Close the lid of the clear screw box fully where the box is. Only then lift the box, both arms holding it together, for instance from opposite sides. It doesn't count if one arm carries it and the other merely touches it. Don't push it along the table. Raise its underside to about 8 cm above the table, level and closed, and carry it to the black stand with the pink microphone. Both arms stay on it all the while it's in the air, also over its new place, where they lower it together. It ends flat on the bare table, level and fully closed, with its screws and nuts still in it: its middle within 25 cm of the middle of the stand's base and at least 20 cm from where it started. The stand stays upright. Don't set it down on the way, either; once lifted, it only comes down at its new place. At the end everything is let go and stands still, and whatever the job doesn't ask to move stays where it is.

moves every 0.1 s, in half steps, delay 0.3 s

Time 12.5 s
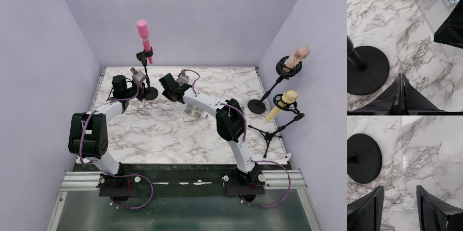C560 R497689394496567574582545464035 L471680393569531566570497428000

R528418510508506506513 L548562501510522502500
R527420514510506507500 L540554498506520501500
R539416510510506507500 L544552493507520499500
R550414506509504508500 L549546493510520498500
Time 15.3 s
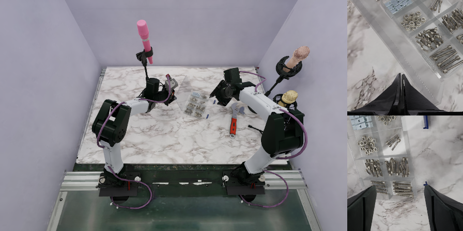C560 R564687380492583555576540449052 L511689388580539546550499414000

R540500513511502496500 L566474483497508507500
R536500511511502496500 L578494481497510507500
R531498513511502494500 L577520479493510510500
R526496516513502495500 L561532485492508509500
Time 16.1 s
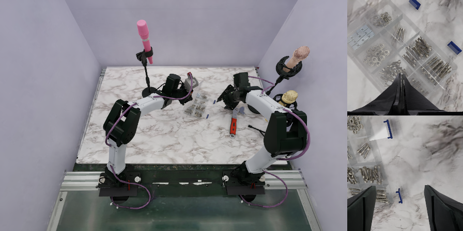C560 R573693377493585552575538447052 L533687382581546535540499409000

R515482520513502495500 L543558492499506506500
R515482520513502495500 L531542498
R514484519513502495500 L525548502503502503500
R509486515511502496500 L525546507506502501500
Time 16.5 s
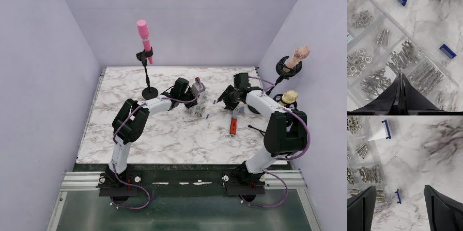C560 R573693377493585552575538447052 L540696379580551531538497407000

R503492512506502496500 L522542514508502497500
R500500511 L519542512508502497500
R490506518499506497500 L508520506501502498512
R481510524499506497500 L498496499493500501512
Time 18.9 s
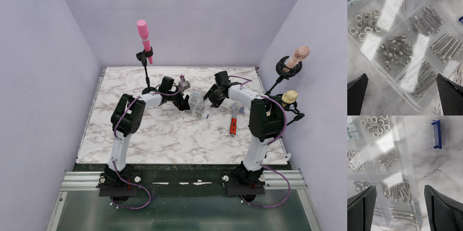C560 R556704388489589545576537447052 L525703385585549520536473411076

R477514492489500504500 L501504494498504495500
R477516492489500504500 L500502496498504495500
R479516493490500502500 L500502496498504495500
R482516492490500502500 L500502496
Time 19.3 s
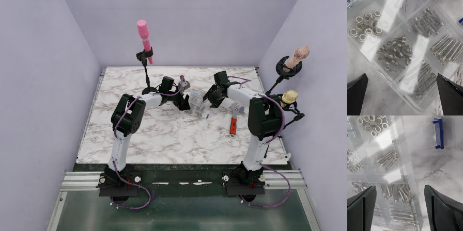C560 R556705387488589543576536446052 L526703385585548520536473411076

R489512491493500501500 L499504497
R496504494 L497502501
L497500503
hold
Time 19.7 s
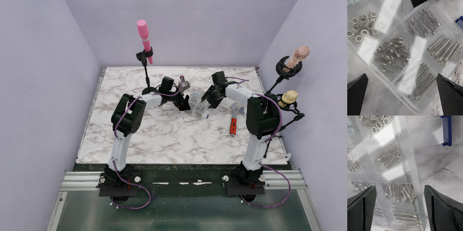C560 R553707386487591540576535445052 L526703384587547518534471411076

R503498503
R503498503
hold
hold
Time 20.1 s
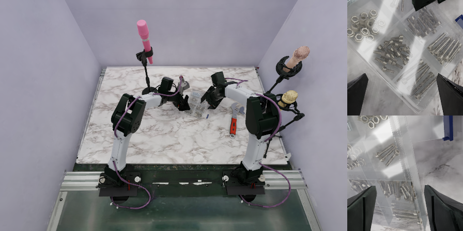C560 R553707386487591539576535445052 L525703385587546518534471411076

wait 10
R500506500 L505508509499498502500
R501512498 L511518516499496502500
R496516498498498499500 L514526513
R493522497 L518530510498496504500
R484522497495498502500 L522520505
R476516500496496505500 L521522502
R466504507501494509500 L524520495498500504500
R460492511504494511500 L525518487
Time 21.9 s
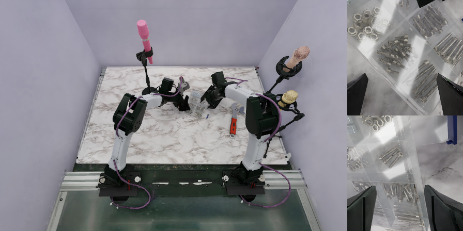C560 R552708387487591540576535445052 L526706386587547519535470411076

R458490510504494511500 L524516484496502505500
R458488512506494511500 L521516483494502504500
R466492509504496511500 L519510482494504504500
R470494504503496508500 L519504480494504504500
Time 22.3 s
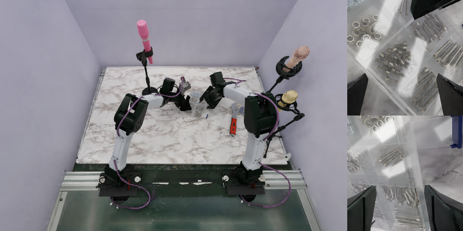C560 R551708387485591539576536446053 L528706386587546519535471411076

R475496502501498507500 L519500482494504504500
R480498500500498504500 L518496484494504504500
R483500499498498504500 L515494485494504504500
R483500499 L518494484495504502500
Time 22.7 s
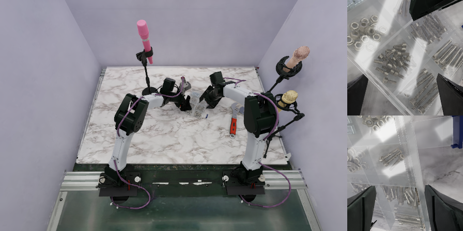C560 R551708388485591539576536446053 L528706386586547519536471411076

R483500499 L517494486
R483500499 L517494486
R483500499 L517494486
R483500499 L517494486
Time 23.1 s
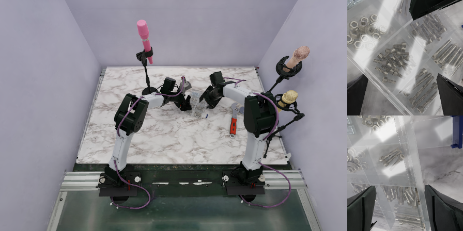C560 R551708388485591539576536446053 L528706386586548519536470412076

R486500498 L517494486
R486500498 L517496486
R486500498 L517496486
R487500499 L516494487
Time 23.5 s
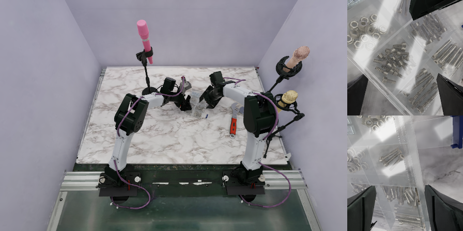C560 R551708388485591539576535446053 L528706386585548519537470412076

R487500499 L516494487
R487500499 L514496487
R487500499 L514496487501506498500
R487500499 L514496488502506496500
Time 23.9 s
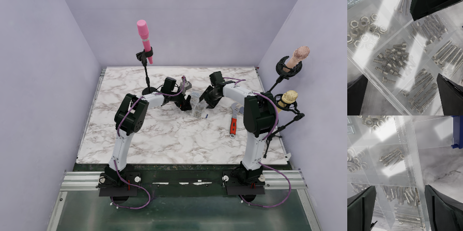C560 R550708388485591539576535446053 L528706386585550519537470412077

R511518494498502495500 L513498486499506497500
R538536488494506484500 L511500485
R544544480492506483500 L510500487498504499500
R547552472488506482500 L507500490
R527538483493504491500 L510498487497506497500
R512526492497502497500 L512496483497508497500
R509526493499502497500 L513496484497508497500
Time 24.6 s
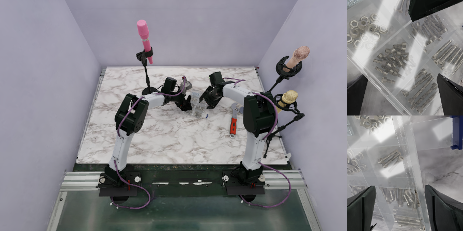C560 R551709388487592538577534445054 L529706386585550519537470412077

R500520500502500501500 L518494479498510495500
R494514504505500504500 L521492476498512495500
R488510508507498505500 L523490473497512492500
R483506510508498508500 L525490472497514492500
R479504513509498508500 L526488470497514492500
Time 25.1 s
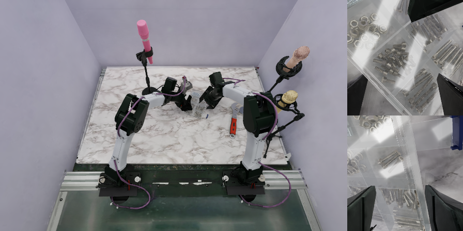C560 R551709388487591538577534445054 L529706386584550519538470412077

R474500515510496511500 L529488467498516490500
R471498518512496514500 L530486465498516490500
R465494520513496514500 L533484464498518490500
R465494522515496515500 L534484462498518490500
R465494522515496515500 L533484464498518490500
R465494522513496514500 L533484464498518490500
R465494522513496514500 L533484464498518490500
R465494522513496514500 L533486464498518490500
R465494520513496514500 L533484464498518490500
R465494522513496514500 L533484464498518490500
R465494522513496514500 L533484464498518490500
R465494520513496514500 L533484464498518490500
R465470531520496515500 L534474467498518488500
R464446539524496515500 L537464470501518487500
R462430542527496514500 L539450469504520485500
R458412547530496511500 L543434471508522482500
R457394545528498510500 L542422468508522482500
R455376544529500508500 L541408465509524480500
R452360540529500513500 L536386461507526479500
R453370543530500515500 L536388461509526480500
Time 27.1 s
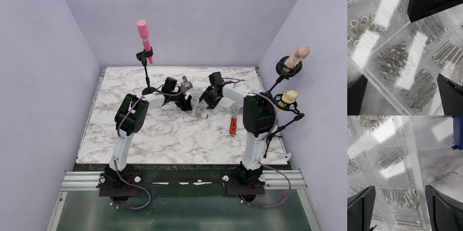C560 R551708387489592538577532445055 L529706386584551519538470413077

R450362540531500520500 L532372455508528477500
R445352537534502523500 L523368451508528477500
R446360540534502523500 L524376454510528476500
R449372543535502524500 L528386460511528474500
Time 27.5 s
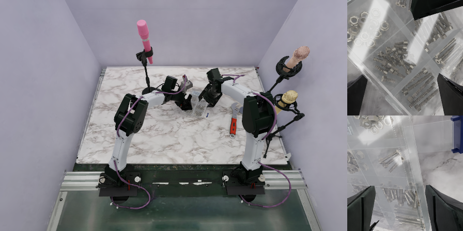C560 R550703386493593535579527445055 L528703385583552517538468413077

R443366545537502525500 L521390457511528474500
R434370541539502526500 L512396451508528475500
R436374542537502525500 L514400452508528475500
R432374542539502526500 L509402449508528475500
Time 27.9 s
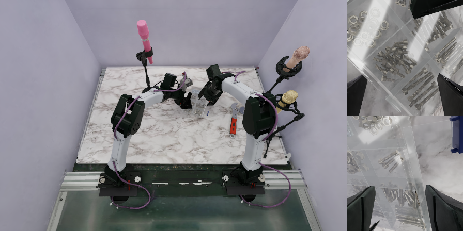C560 R549697385493594535579526444055 L527698383583553517539468414077

R434378541538502527500 L511408448509530473500
R439388541536502527500 L515418445508530475500
R439390541536502527500 L515422445507530475500
R440390544538502527500 L516422448507530473500
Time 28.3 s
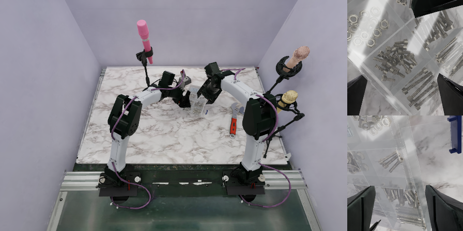C560 R546693385494593536579527445055 L524694383583553518540468414077

R437390545538502527500 L516422448507530473500
R437388545540500528500 L515422450509530473500
R441390546540500528500 L519422451509530473500
R443390547540500528500 L519422451509530473500
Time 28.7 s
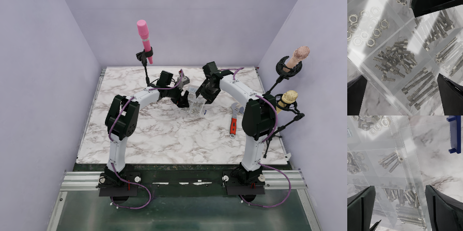C560 R544691384494593536579527444055 L522692382583553518540468414077

R443390547538500527500 L518424453509528473500
R444394548538500527500 L520426454509528473500
R447396547538500527500 L523428456509528473500
R451400548538502527500 L527430457509530473500
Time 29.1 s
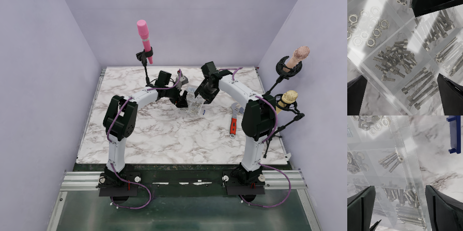C560 R542690383493593537579528445055 L520691381582553519540468414077

R453402547538502527500 L530430456509530473500
R453402547538502527500 L530430456509530473500
R453402547538500527500 L530430456507530473500
R453402547538500527500 L530430456507530473500
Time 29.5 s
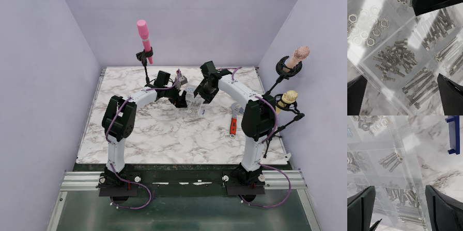C560 R541689383493593537579528445055 L519691381582553519540468414077

R453404547536500527500 L530430456509530473500
R453404547536500527500 L530430456509530473500
R453404547536500527500 L530430456508530475500
R445404546537500529500 L521422450508532471500
R438404543537500529500 L511412444509534469500
R422402538537502531500 L496408437512534468500
R411400536539504532500 L485404435512534468500
R400412531535506530500 L476408433513532469500
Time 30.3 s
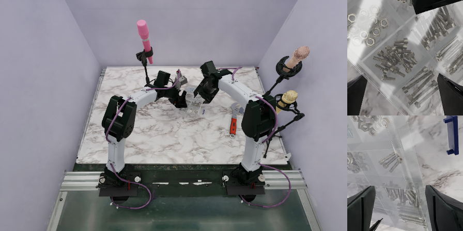C560 R541689383493592537579528445055 L518691380583553518540468414077

R395422531533506529500 L471414431513532469500
R390428527531508529500 L466424427513532469500
R389436526529508528500 L463430425511532470500
R387438525529510528500 L462434422509530469500
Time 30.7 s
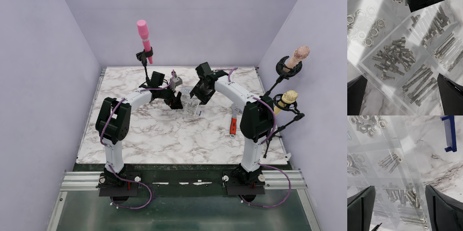C560 R533689380491592538578530446055 L510689376583553518539467414077

R385438524529510528500 L461440420506530470500
R387440525528510527500 L462444421506530470500
R390442527528510527500 L463446423505528469500
R393442530528510527500 L467450425505528469500
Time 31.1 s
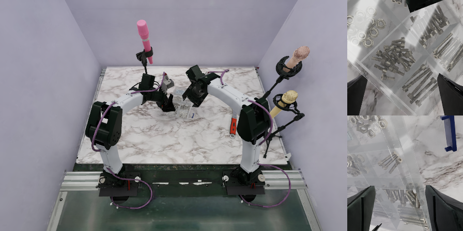C560 R522688376491592539578531446055 L499688372583552519540469414077

R396444529527510529500 L471452426505526469500
R397448536529510530500 L474460430505526469500
R399450542530510531500 L478466436506524470500
R405462544530510531500 L484482441505524469500
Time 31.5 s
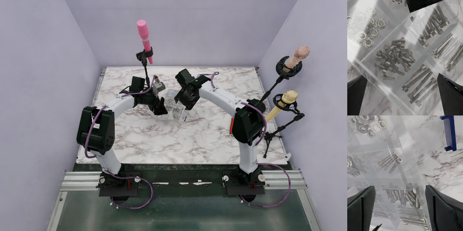C560 R512688371491591540579531447055 L489688367583552520540469414077

R409472546530510532500 L490494448505522469500
R416480549530510532500 L496502453505522469500
R420486550531508533500 L503510458505522469500
R429492554531508533500 L510512463505520469500
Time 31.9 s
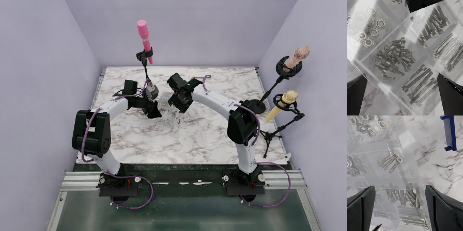C560 R504691368491591539579531446055 L482691364583552520540469414077

R434496557530508532500 L513516464504520471500
R438496558530508532500 L520516465502520470500
R441492562530508532500 L521514467502520470500
R445490561530508532500 L525512467500520470500
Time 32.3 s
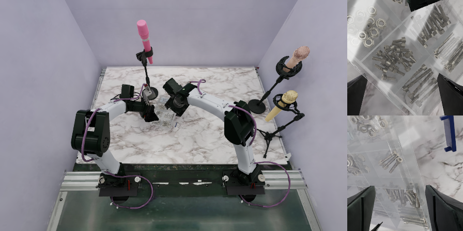C560 R501696367491591540579531447055 L478697362583552520540470413077

R445486561530508531500 L526510465500518470500
R448482560530508531500 L527506464498518469500
R448478560530508531500 L525502463498518469500
R449474558529508530500 L526498459493518471500
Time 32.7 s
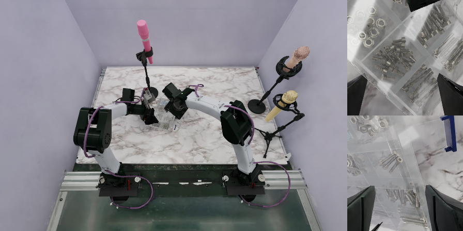C560 R500703366491591540578531446055 L478704362583552520540471413077

R447472558529508530500 L523500456492516473500
R447468558528506532500 L521502452490516474500
R444460559530506532500 L521500452489516476500
R447458558529506530500 L520502450486514477500
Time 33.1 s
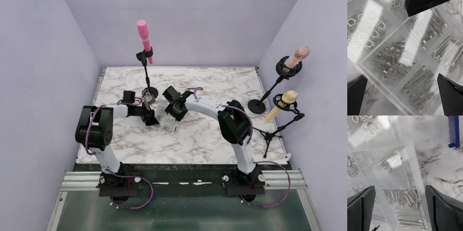C560 R501708366492592539579530446055 L478706363584550520538471412077

R450462555527506529500 L517508446483514478500
R451468553525506528500 L516512444481514479500
R451468553525506528500 L516514444480514481500
R451468553525506528500 L516512444480514481500
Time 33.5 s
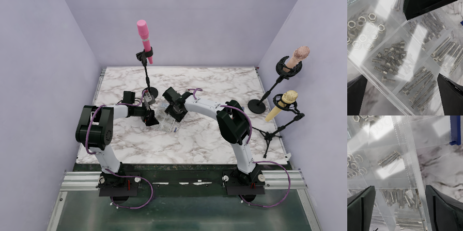C560 R501709366492592539579530446055 L479706363585549520538471412078

R451468553525506528500 L516512442480514481500
R451468553525506528500 L516512442480512481500
R451468553525506528500 L516512442480512481500
R451468553525506528500 L516512444480512481500
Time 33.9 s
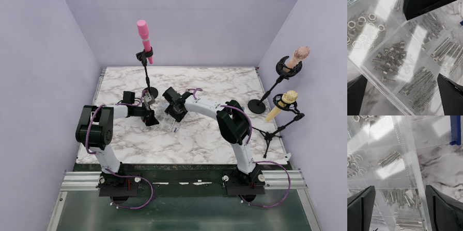C560 R501709366492592539579530446055 L479706363585548520537471412078

R451468553525506528500 L516512442480514481500
R451468553525506528500 L516514444479514482500
R451468553525506528500 L516512442480514481500
R476482540518506519500 L506506466488508486500
R500494524511506509500 L495500487496504489500
R515504515506506502500 L488496502501502494500
R540510504500506496500 L477488508502498496500
R563516490492506488500 L467480516504496500500
R573502488494506489500 L461470516504496500500
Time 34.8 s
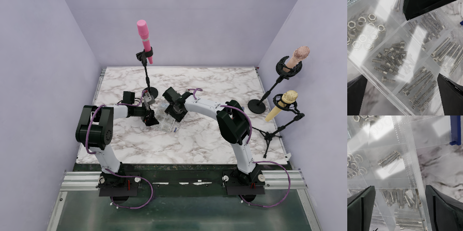C560 R501709366492592539579530446055 L479706363585548520537471412077

R584486486494506489500 L459462515506496501500
R594466479495506487500 L458448521511494500500
R600448480496506485500 L456442520511492500500
R608426488499506487500 L455422513506494501500
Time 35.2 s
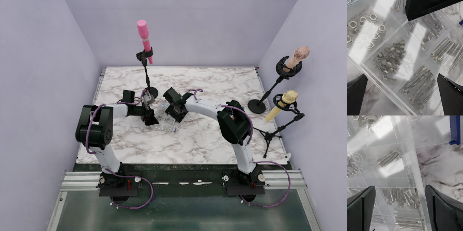C560 R501709364489592538578531446054 L478704364585548519536471412077

R611414491500506489500 L456408507502498501500
R632420487500504489500 L450404496497500501500
R648432479498504490500 L445408481493500501500
R660450473496502489500 L444436469491500501500
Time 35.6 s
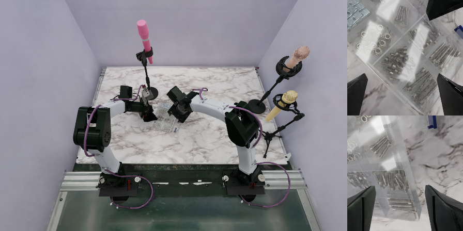C560 R506700361487592537577533445054 L476695367586547520536473411077

R651464474497502488500 L449460467490498502500
R633476475497500488500 L456476470491498501500
R601492478497498486500 L461486479495496502500
R593500477496498485500 L465486489
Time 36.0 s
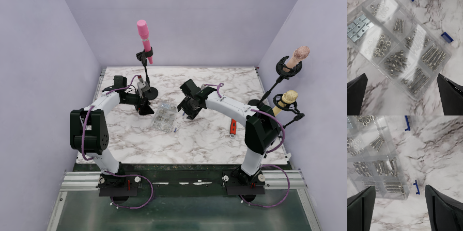C560 R520688360484591539574537444054 L473683366586547518534473410077

R587502479496500485500 L467488495502494501500
R591502480495500487500 L468488499502494501500
R590500482497502488500 L467488501504494500500
R584500482497502486500 L468488504504492500500
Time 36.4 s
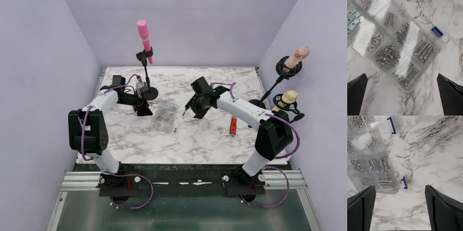C560 R527686358482591538575538445054 L472682363586549514533469411077

R573506481497502486500 L471490501504494500500
R571506483497502486500 L486494498
R573508483496504485500 L496500494
R576506485497504486500 L502506496
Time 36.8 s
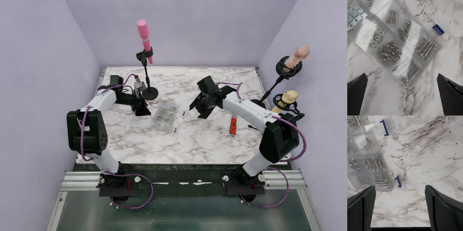C560 R531684357481590538575539446054 L469681364586548518535471411077

R574506484497504486500 L502508496
R569508482497504486500 L501508498
R564510484496504485500 L501508498
R558514486496504483500 L501508498
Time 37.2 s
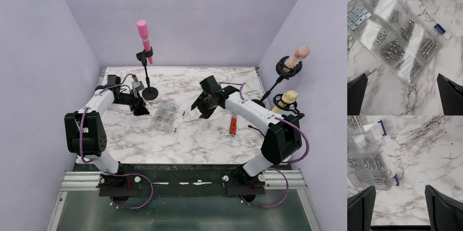C560 R533683357480590538574540446054 L468680364586548518535472411077

R558514486496504483500 L501508498
R558514486496504483500 L501506498
R558514488496504483500 L501506498
R553512488496504485500 L501504498
